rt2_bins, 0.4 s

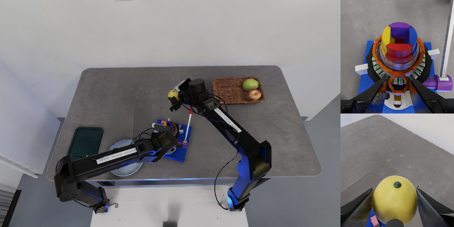R 436 -37 263, 61 60 -51, 70 -71 0, 51. L 261 4 186, 70 -18 -70, -22 -97 2, 26. Camera -121 -34 986, 53 2 -85, -1 -100 -3

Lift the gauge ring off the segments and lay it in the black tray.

0 128 128 128 128 128 128 112 127 128 153 130 130 128 183
